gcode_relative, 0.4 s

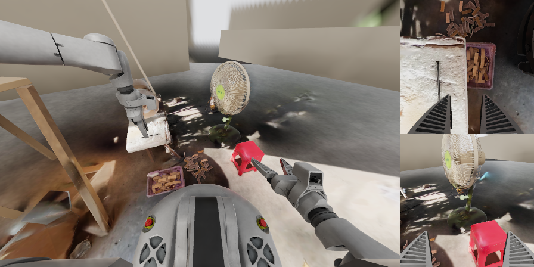R 341 -275 554, 93 -2 -38, -3 -100 -1, 119. L 510 324 569, 8 3 -100, -94 -32 -8, 48. Base. Camera 46 25 979, 75 0 -67, 0 -100 0

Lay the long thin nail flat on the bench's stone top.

T2 G91 G1 X-20.9 Y-4.9 Z6.4 A-0.1 B0.3 C0.5 S50.1
